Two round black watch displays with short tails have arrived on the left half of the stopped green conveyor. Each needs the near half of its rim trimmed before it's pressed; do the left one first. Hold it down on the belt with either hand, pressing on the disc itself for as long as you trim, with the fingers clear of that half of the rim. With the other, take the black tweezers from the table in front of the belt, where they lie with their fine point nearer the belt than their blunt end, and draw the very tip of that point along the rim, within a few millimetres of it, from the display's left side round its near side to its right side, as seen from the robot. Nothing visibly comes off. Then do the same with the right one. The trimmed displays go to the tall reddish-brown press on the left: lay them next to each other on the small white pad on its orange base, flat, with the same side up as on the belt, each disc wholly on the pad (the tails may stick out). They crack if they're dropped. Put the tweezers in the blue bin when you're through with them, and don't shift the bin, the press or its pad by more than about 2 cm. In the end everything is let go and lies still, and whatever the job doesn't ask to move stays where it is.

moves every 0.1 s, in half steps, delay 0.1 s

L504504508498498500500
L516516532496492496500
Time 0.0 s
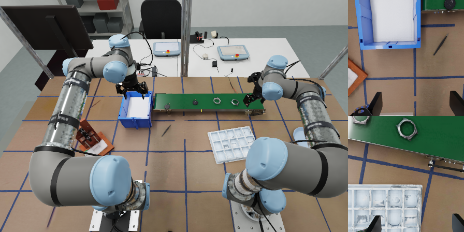C555 R614706403508599506598490520088 L445677392501600497600499498088

L534536568490484494500
L556562610484476490500
L581594648476466488500
L601630674468458486500
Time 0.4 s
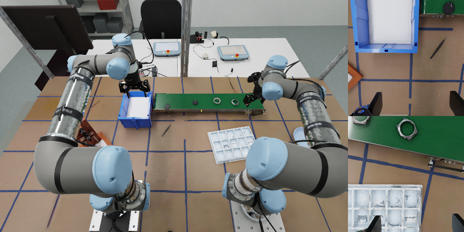C555 R614706403508599506598490520088 L449681399503600493600497504088

L621666688464452486500
L597638646470462490500
L607662642468460492500
L610680634466460494500
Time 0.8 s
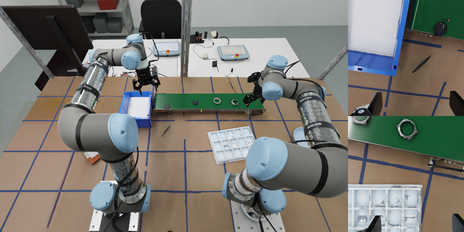C555 R614706403508599506598490520088 L461697420511598481597493522088

L588646602472468496500
L594664596470466498500
L592666584470468500500
L588662572472470500500
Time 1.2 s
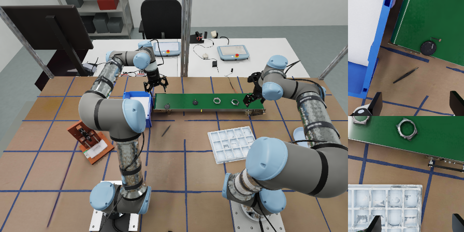C555 R614706403508599506598490520088 L472716434517594471593495537088

L572636556478476500500
L550594536484484500500
L530558520490490500500
L516530510496494500500
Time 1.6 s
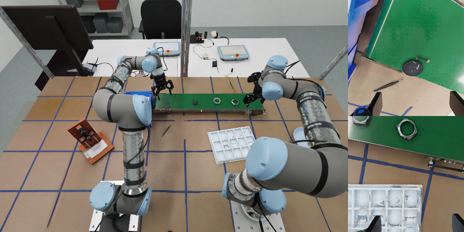C555 R614706403508599506598490520088 L481733441520591464588499547088

L508514506
L506508502
L504504502
hold
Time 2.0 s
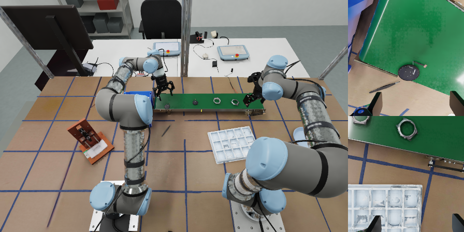C555 R614706403508599506598490520088 L482735442521591463587500548088

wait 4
R498500502
R490504506500502500500
R476508514500506500500
R458512522500508498500
R440516532502512498500
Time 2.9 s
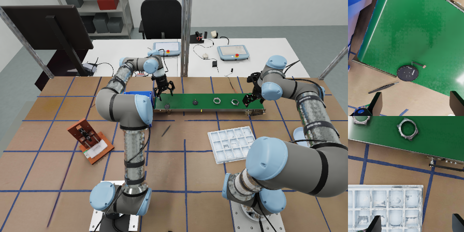C555 R613707403508599506598491519088 L483736442521591463587500549088

R422520540502516498500
R402526546502520498500
R382532550502522498500
R362538553504526496500
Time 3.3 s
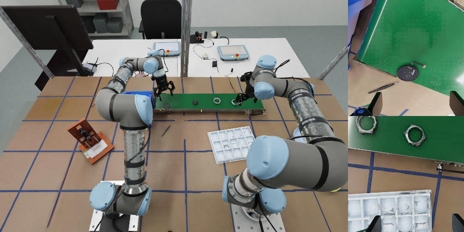C555 R604709407510599506599490513088 L483736442521591463587500549088

R344544551504528496500
R326548549506530496500
R310554543508532496500
R294558535508532496500
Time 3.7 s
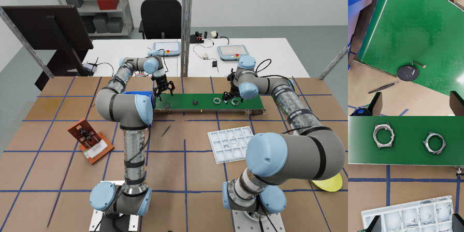C555 R586714413512599506599488501088 L483736442521591463587500548088

R280564525510534498500
R268568513512534498500
R260570499512536498500
R254574485514536500500
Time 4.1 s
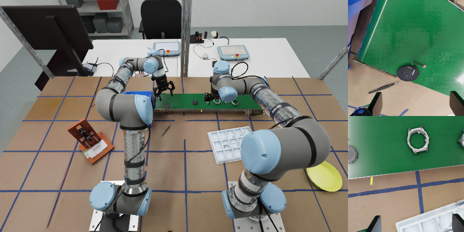C555 R560722417514599508598487487088 L483736442521591463587500548088

R250576471514536500500
R310558473512526500500
R312558461512526502500
R312560451514526502500
